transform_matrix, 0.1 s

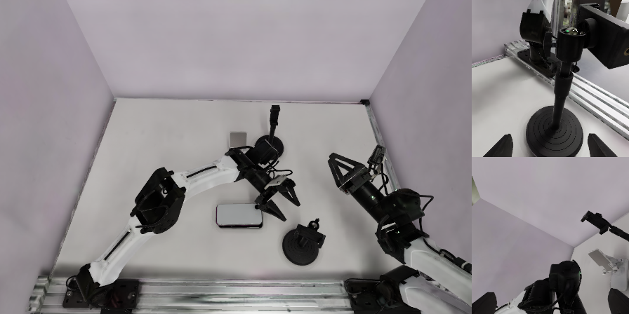R 289 -230 279, 78 61 14, 38 -29 -88, 94. L 210 -130 137, -68 -69 -23, -72 69 5, 63. Camera -103 34 888, 55 -1 -84, 0 -100 1
right matrix: 0.499 0.378 0.780 0.289 -0.738 -0.286 0.611 -0.230 0.454 -0.880 0.136 0.279; gripper: 0.094
left matrix: -0.127 -0.720 -0.682 0.210 -0.196 0.693 -0.694 -0.130 0.972 0.046 -0.229 0.137; gripper: 0.063

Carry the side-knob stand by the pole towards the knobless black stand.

right matrix: 0.499 0.379 0.779 0.289 -0.738 -0.286 0.612 -0.230 0.454 -0.880 0.137 0.279
left matrix: -0.038 -0.651 -0.758 0.204 -0.078 0.758 -0.647 -0.130 0.996 0.035 -0.080 0.136; gripper: 0.062
